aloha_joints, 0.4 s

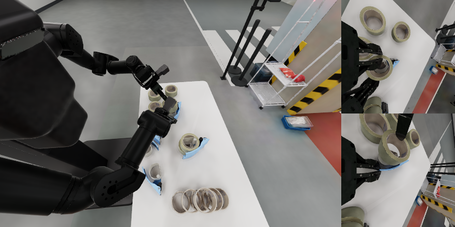R joints -42 -9 68 -82 -61 50 -26, 466 156 30, 43 45 -78, 72 -69 0, 2. L joints 4 40 -6 -121 109 38 80, 421 279 102, 46 8 -89, 43 -89 15, 12. Camera 403 -301 717, 5 60 -80, 100 -7 0
[0.071, 0.702, -0.109, -2.114, 1.899, 0.666, 1.392, 0.12, -0.733, -0.153, 1.193, -1.434, -1.067, 0.873, -0.461, 0.02]

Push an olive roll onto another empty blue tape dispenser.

[0.056, 0.734, -0.161, -2.099, 1.896, 0.617, 1.364, 0.00, -0.733, -0.153, 1.193, -1.434, -1.067, 0.873, -0.461, 0.00]
